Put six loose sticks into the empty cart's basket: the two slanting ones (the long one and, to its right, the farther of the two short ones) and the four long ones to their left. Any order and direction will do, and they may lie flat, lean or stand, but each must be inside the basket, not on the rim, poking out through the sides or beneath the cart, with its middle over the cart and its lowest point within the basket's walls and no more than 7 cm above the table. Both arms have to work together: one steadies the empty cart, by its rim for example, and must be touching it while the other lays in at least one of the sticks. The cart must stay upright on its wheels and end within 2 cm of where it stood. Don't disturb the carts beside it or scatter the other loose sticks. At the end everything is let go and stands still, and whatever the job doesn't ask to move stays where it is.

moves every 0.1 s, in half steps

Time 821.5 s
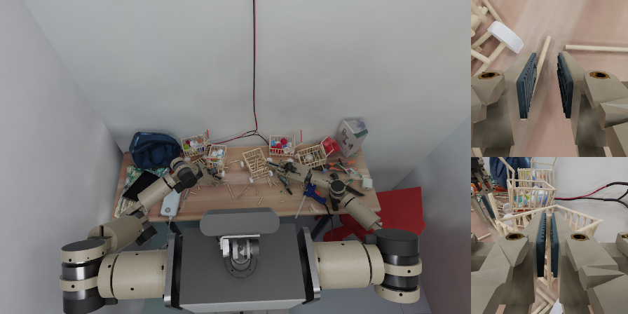C559 R530786416416524548548493587003e632769323 L476812407547586520541499409017e398756343

L492498502500512500500
L494498504502510498500
L492500502502514500500
L492500502500512500500
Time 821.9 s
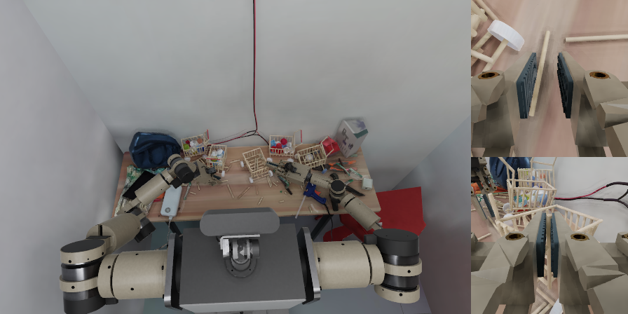C559 R530786416416524548548493587003e632769323 L474812407549586516533499406017e396754345

L494498502500510498500
L494498502500510500500
L496500502500510500500
L498500502500506500500
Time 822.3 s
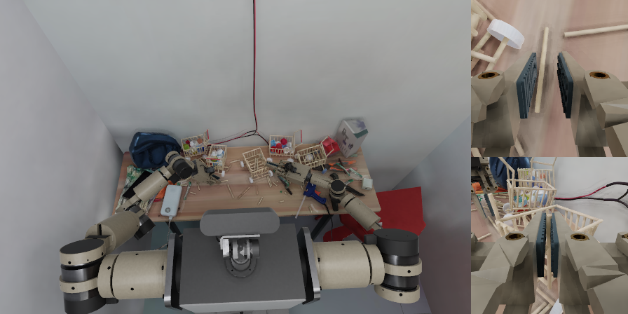C559 R530786416416524548548493587003e632769323 L473812408550585512525499403017e395752346

L496500502502506500500
L496498500502508500500
L496500500500508500500
L496500502500508498500
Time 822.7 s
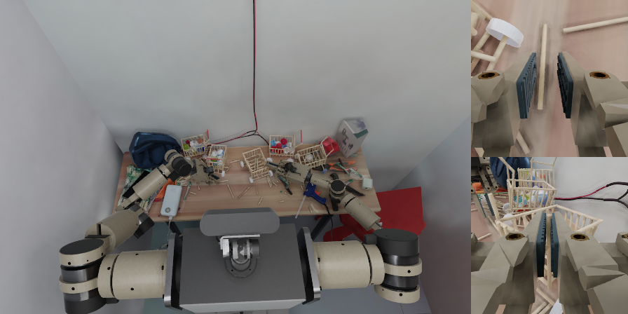C559 R530786416416524548548493587003e632769323 L472812407551585509519499402017e395750347

L496498502500508498500
L494498502500508500500
L494500502500508500500
L496500502502508500500
